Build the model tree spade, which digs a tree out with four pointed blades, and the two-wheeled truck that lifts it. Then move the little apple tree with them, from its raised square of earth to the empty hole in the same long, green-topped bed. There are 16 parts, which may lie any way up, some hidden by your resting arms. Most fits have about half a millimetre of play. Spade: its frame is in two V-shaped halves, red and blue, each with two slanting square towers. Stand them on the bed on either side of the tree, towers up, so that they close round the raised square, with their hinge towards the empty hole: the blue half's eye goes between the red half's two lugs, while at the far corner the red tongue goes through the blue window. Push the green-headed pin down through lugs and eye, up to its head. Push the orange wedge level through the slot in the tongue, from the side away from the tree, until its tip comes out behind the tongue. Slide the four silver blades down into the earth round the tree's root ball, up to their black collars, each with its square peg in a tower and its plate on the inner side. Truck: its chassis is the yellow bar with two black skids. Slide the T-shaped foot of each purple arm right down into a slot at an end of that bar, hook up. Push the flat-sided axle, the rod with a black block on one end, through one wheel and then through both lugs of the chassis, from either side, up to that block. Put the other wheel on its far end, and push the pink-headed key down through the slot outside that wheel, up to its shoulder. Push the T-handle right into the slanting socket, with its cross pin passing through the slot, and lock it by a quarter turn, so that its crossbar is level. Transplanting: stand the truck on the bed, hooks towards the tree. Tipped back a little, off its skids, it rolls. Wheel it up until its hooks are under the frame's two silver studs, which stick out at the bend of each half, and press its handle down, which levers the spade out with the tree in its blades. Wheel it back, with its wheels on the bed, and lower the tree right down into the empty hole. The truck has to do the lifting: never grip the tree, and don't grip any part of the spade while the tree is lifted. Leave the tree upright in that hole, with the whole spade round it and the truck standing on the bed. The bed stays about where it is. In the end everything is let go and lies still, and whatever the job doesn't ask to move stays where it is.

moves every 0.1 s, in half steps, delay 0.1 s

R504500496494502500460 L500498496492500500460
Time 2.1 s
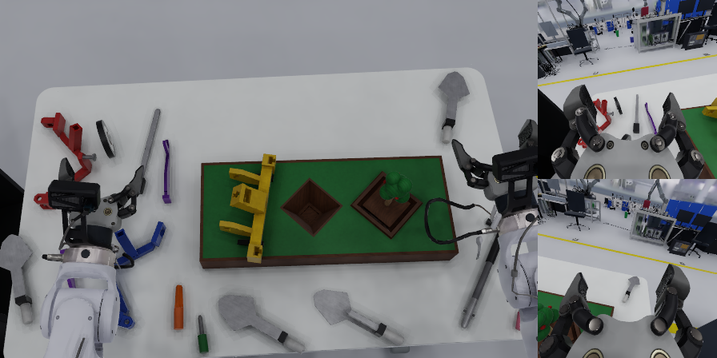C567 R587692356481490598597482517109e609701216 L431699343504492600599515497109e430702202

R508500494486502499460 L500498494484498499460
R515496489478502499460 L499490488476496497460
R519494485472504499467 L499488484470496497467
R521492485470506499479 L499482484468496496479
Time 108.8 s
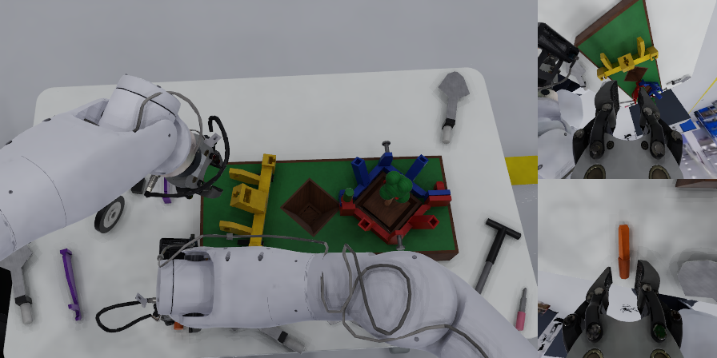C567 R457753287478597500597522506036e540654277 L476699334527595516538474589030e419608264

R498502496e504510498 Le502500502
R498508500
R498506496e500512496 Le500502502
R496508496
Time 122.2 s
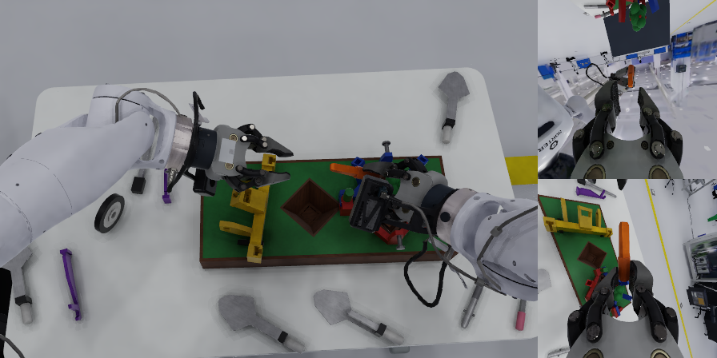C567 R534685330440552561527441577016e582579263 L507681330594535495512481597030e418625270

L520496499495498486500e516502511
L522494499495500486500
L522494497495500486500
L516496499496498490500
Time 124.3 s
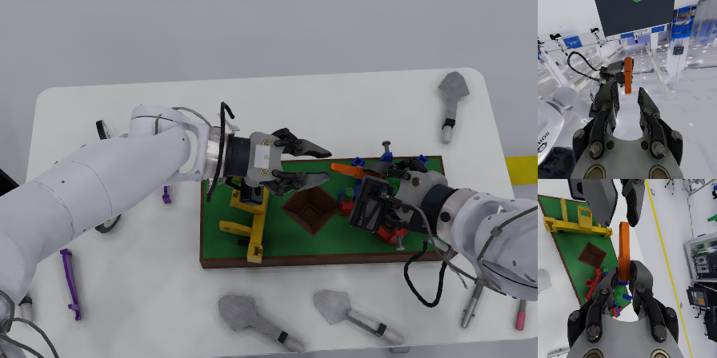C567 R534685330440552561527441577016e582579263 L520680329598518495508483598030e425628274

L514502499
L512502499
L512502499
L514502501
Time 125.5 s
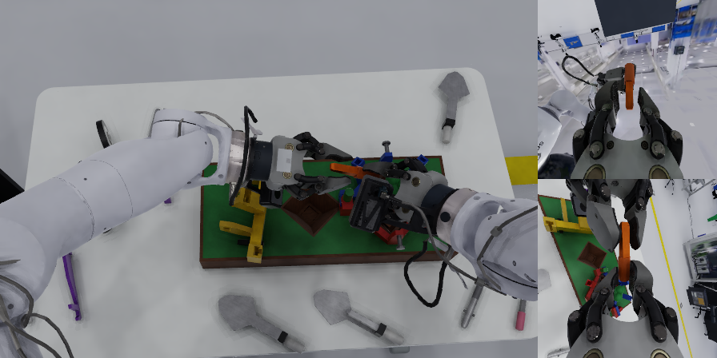C567 R534685330440552561527441577016e582579263 L528681328598518495508483598030e429628276

hold
hold
hold
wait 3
L500500500500500500470
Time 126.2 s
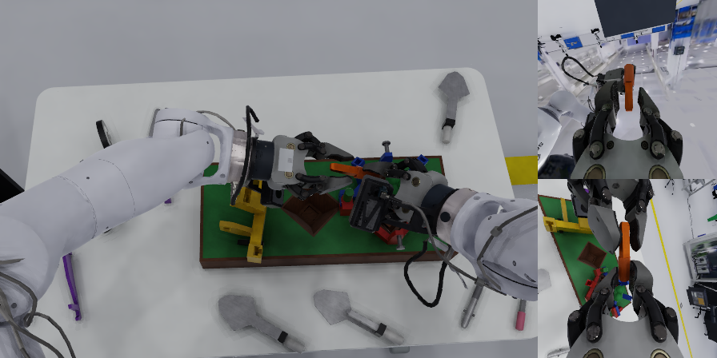C567 R534685330440552561527441577016e582579263 L528681328598518495508482598030e430628277

L500500500500500500470
L500500500500500500483
L500500500500500500489
L500500500500500500489
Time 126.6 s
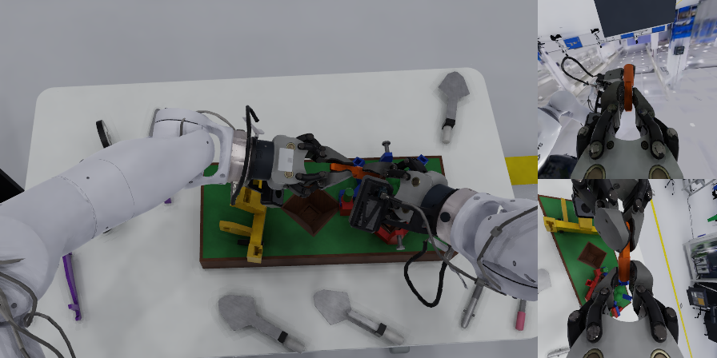C567 R534685330440552561526441577016e582579263 L528681328598518495508482598012e430628277

L500500500500500500489
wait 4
R500500500500500500514
R500500500500500500514
R500500500500500500511
hold
hold
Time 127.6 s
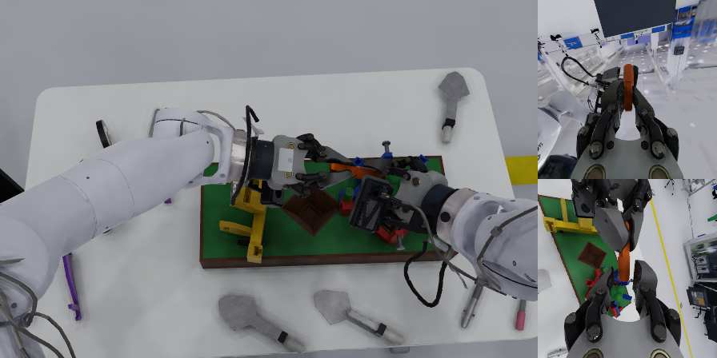C567 R534685330440552561527441577029e582578263 L528681328598518495508482598012e430628277

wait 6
R508494492498500500508
R517488483498500500508
R529490473496496504505
R535494470492490508500
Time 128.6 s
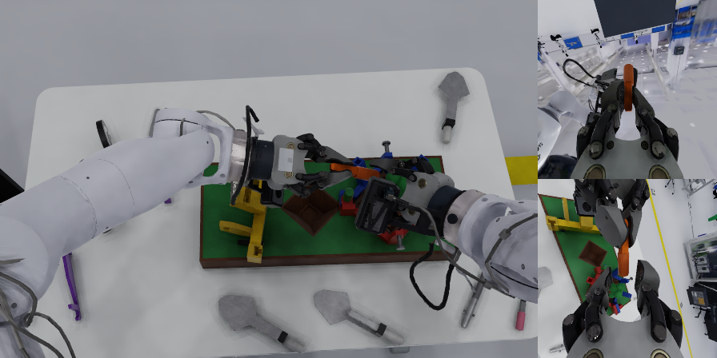C567 R536683328439552560526442577036e584577262 L528681328598518495508482598012e430628277

R545508474485484513500 L506506490506502500490
R547518476481480517500 L515512483514504503490
R553526482479480517500 L528520467522506503490
R551526480477478517500 L538526458528508503490
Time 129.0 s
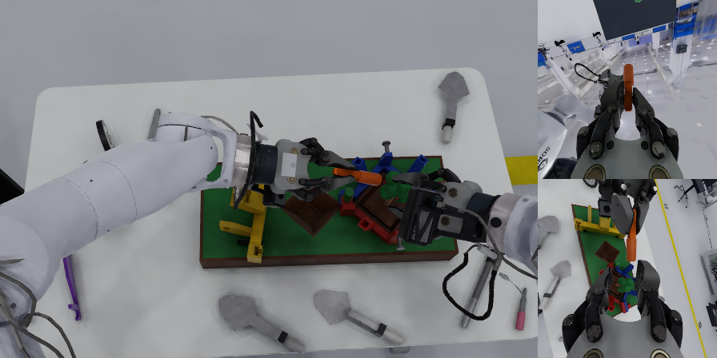C567 R544685322426551544520454587036e591580263 L530683327598520496509475596012e430628277

R551528480477478517500 L542530450528510505490
R551530482479476517500e552554535 L542532450530510505490
R549530480479476517500e552560535 L540530450530510505490
R549528482479478519500 L540532450530510505490e504512502
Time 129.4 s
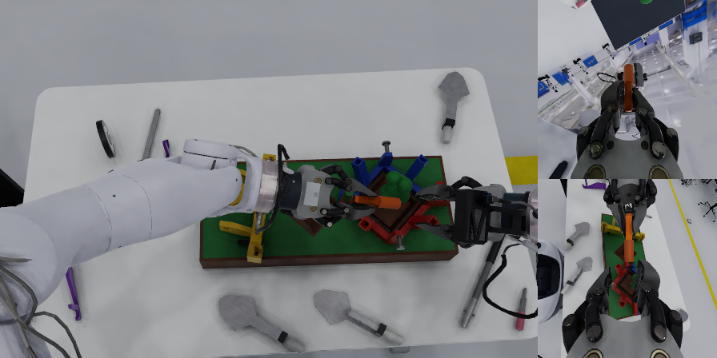C567 R553690316414546520507471595036e600589270 L538689318597525495516454587012e432628277

R531520489487488511500 L526518467516506503490e498512500
R526520491490490508500 L523512471512504501490
R525514483485484511500 L523516475520504503490
R529518487485486511500e552550504 L526518467518506503490
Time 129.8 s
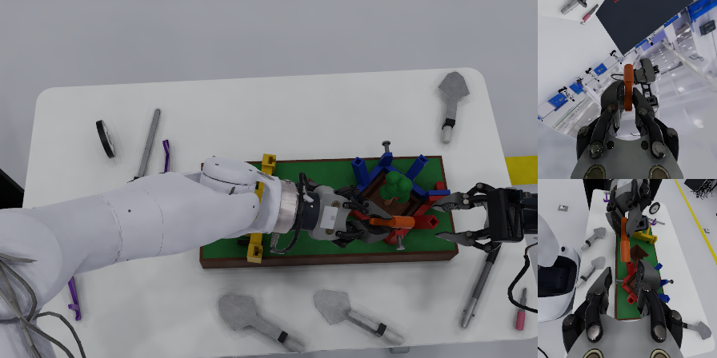C567 R560693313408539505498482598036e607598274 L544694312596528496521441578012e433629278

R516514493492492506500e555534491 L513510481510504502490
R510510496496494508500 L511510484508502502490
R508510490492488510500 L513510487510502502490
R511514488490488508500 L513510481508504500490
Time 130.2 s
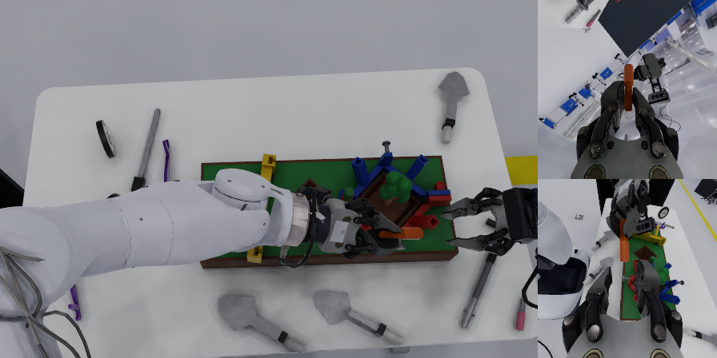C567 R564695311406533495491488599036e614606275 L547696308595530496523435572012e435629279

R508512492494492506500e541534490 L509508486506502500490e500508500
R498510494496496504500e547528480 L504506490
R488504501 L502500496
R484504497
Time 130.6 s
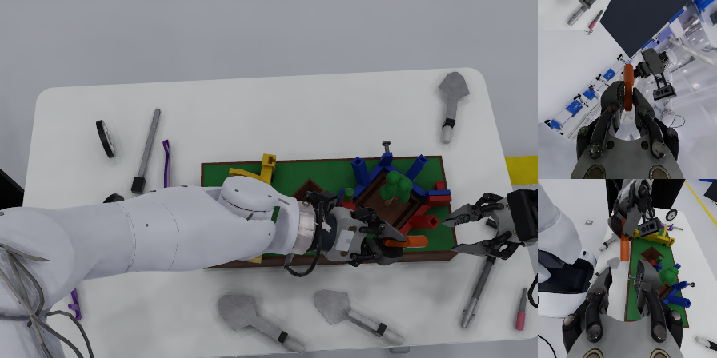C567 R565697310405530489486492599036e619612274 L549697306595531496525433570012e435630279

R486506495498498502500e518514493
R488504495e525516489
R494500500
hold
